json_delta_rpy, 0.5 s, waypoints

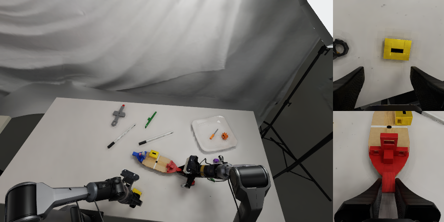R 277 -103 28, 20 74 -64, 97 -26 0, 18. L 124 130 48, 12 -5 -99, -33 -94 1, 70. Camera -70 -37 919, 64 3 -77, 9 -100 3

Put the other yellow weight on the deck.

{"right": {"position": {"x": -0.9, "y": 0.0, "z": -0.7}, "rotation": {"roll": 0.2, "pitch": 0.0, "yaw": 0.2}, "grip": 0.04}, "left": {"position": {"x": 3.6, "y": -17.8, "z": 12.0}, "rotation": {"roll": -2.0, "pitch": -6.7, "yaw": -11.0}}}
